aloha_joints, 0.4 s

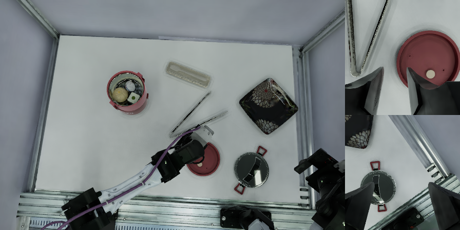R joints -36 61 71 -61 0 0, 204 -452 258, 52 -38 -76, -59 -81 1, 89. L joints -57 108 74 -16 -10 -14, 276 -72 90, 50 -43 -75, -64 -77 2, 38. Camera 197 -1 1009, 21 1 -98, 6 -100 0
[-1.001, 1.885, 1.283, -0.282, -0.181, -0.249, 0.42, -0.630, 1.066, 1.245, -1.060, 0.006, 0.000, 0.99]

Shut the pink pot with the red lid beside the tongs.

[-1.005, 1.896, 1.289, -0.288, -0.195, -0.239, 0.43, -0.631, 1.065, 1.241, -1.077, 0.004, -0.001, 1.00]
